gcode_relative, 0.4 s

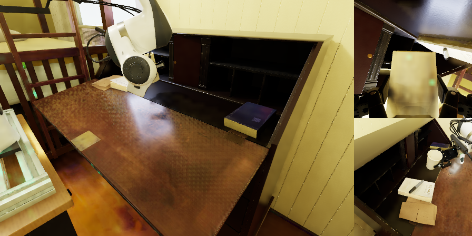R 554 -47 107, 67 71 -22, -73 59 -34, 73. Camera 60 -676 292, 65 60 -47, 69 -73 1

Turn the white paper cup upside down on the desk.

G91 G1 X20.6 Y-29.0 Z-0.4 A-34.1 B-26.4 C18.7 S72.8
